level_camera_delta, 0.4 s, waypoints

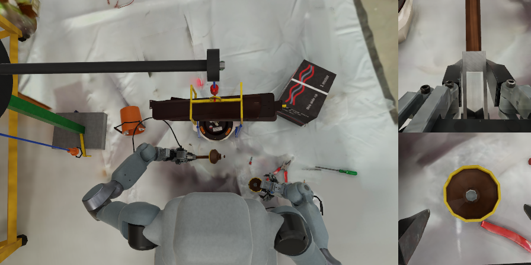R 236 1506 -4, -40 91 11, 27 0 96, 101. L -127 1525 152, 76 65 -1, -2 0 -100, 23. Camera 1591, -6 98 19, 100 6 0

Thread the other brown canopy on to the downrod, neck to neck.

R488524501500500501499 L500500500500500500477
